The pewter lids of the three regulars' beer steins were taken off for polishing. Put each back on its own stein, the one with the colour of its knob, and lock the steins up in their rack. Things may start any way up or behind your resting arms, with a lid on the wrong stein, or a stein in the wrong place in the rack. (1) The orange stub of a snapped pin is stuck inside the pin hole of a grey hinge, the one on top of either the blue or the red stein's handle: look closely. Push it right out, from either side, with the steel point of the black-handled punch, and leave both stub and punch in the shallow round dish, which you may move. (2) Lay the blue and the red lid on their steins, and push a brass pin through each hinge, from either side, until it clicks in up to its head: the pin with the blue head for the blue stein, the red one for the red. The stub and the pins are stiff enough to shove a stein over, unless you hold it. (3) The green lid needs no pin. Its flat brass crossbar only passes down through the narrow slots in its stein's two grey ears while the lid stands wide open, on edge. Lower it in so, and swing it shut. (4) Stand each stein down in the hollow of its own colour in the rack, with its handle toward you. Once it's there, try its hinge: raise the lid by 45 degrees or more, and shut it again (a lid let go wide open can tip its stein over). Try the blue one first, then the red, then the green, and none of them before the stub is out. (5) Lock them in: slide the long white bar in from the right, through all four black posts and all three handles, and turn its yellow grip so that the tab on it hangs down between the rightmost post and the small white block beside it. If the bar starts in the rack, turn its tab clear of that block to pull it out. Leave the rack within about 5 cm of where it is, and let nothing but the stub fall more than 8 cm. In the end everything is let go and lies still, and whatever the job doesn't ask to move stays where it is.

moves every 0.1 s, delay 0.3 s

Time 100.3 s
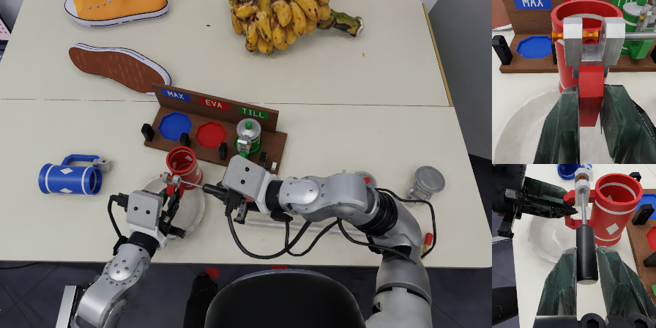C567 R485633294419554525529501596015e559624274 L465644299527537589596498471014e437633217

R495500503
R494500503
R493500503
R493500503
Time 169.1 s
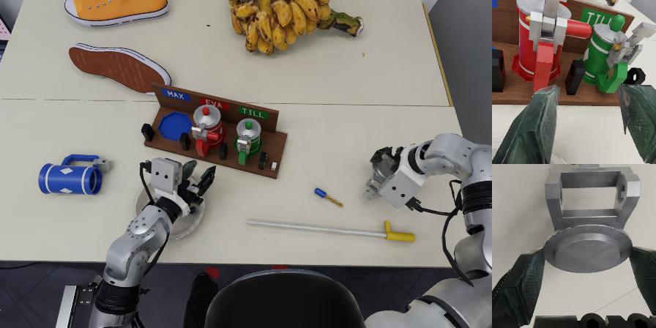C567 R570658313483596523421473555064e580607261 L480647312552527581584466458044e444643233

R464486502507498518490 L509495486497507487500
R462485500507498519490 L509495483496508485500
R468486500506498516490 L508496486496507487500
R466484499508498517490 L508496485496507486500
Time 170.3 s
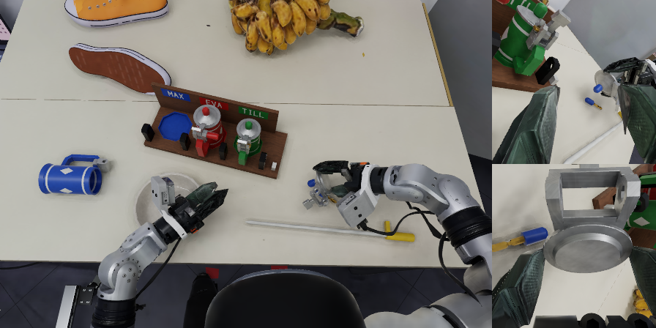C567 R537654306433568529446428544064e584612254 L489642299577503563547431445044e446644226

R462477490511500523490e501518488 L513496476493512480500
R464474490512501523490 L513495476493512480500
R469472491513503521490 L512495477494511481500
R479479494509502515490 L509497483495508486500
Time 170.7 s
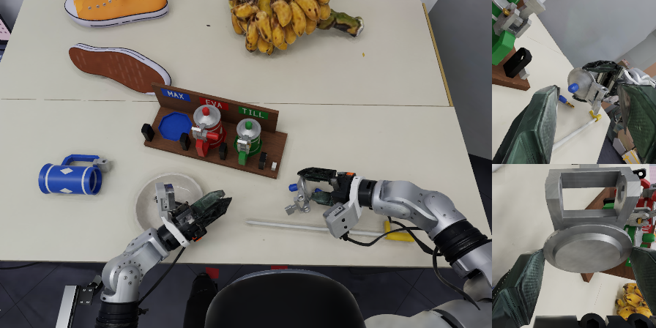C567 R525651301418547533467414540064e585616250 L492639293583488554525421444044e447645224

R484479494509503514490 L505500490497505493500
R487479493508504513490 L503501494498502497500
R487480491508504513490 L502501496498501498500
R491482495507502509490 L502501496
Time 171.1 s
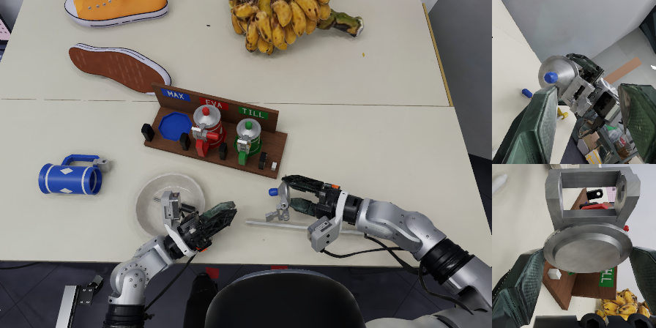C567 R517645298412526540487406532064e585621246 L495638288585476547507417445044e449646222

R493485496506502508490 L502501496
R494486495505502508490 L502501497
R493486494504502508490 L501500498
R494486494504502507490
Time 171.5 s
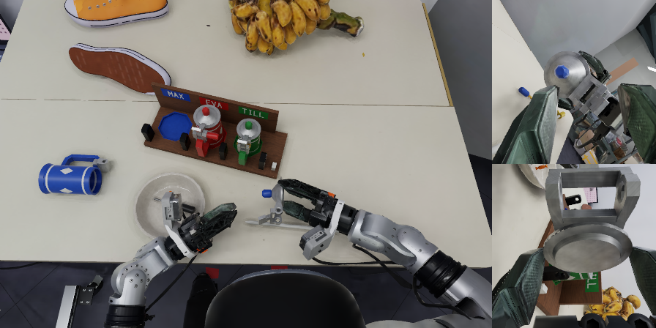C567 R514642295412514545499404528064e585623243 L496638287585476547506416446044e449646222

R494486494504502507490
R494487494505502507490
R495488495504502506490
R496490497503501504490
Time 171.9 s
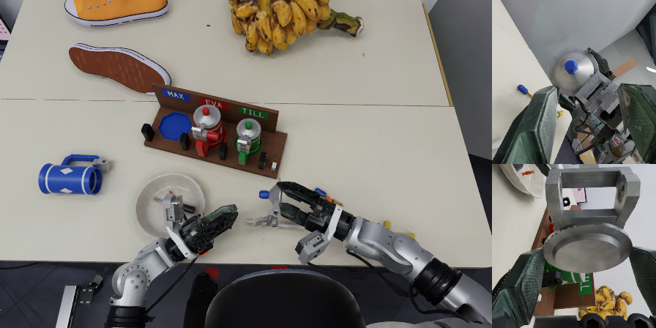C567 R512640294412507547506404526064e585625241 L496638287585476547505416447044e449646222

R498492498503500503490
R498493498502500502490
R499494498
R499495498
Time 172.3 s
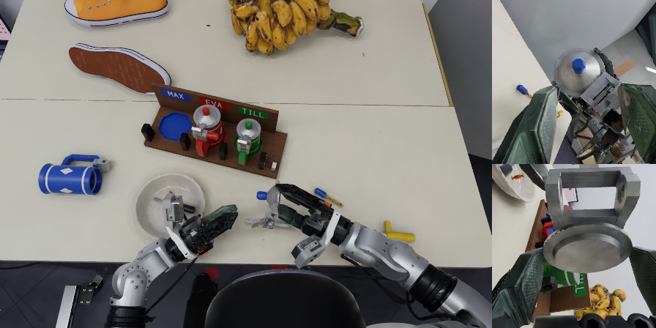C567 R511638293413501550512403523064e584626240 L496638287585475547505416447044e449646222

R499495498
R499497499
hold
hold
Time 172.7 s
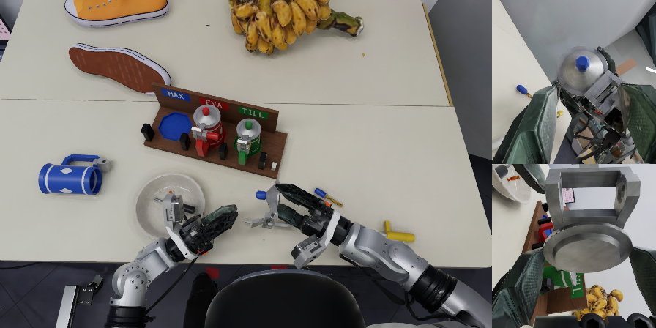C567 R511637292413500550513403522064e584627239 L496638287585475547505416447044e449646222

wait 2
L509497504501502499500
L516495507501503498500
L515498507
L512501507
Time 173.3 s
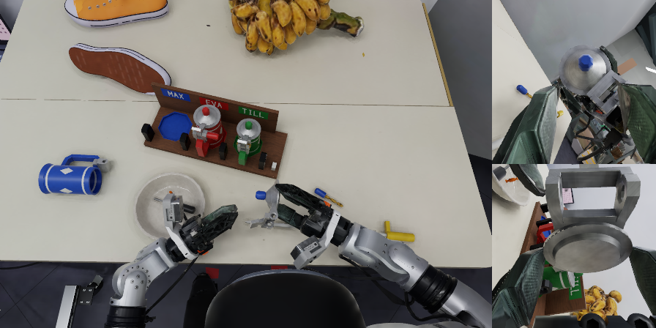C567 R511636292413499550513403522064e584627239 L497638287585474546504416446044e450646223

L512500507
L512499507500501500500
L509500504
L507501504
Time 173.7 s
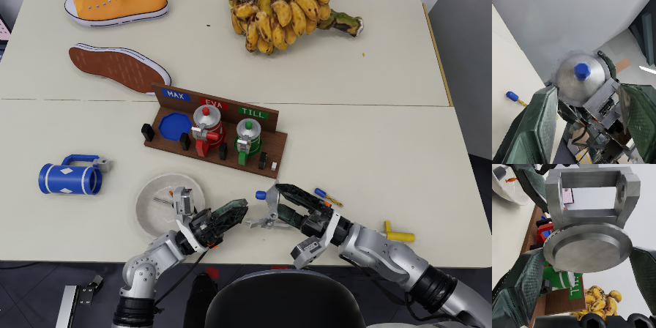C567 R511636292413499550513403522064e584627239 L502636290585472544501416445044e452648226

L507501505
L508500505
L508501505
L507501505
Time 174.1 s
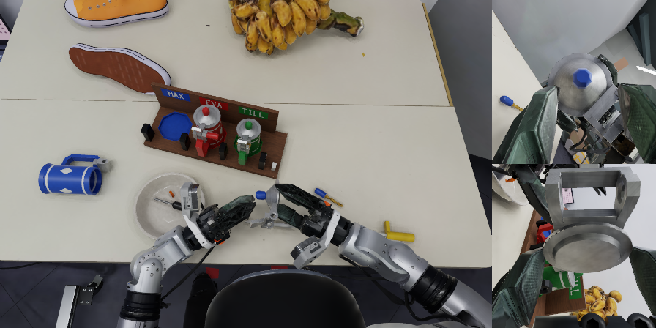C567 R511636292413499550513403522064e584627239 L504635291585471543499416445044e453648228

L505501504
L502502502
L501503502500500502460
L501502501500500502460
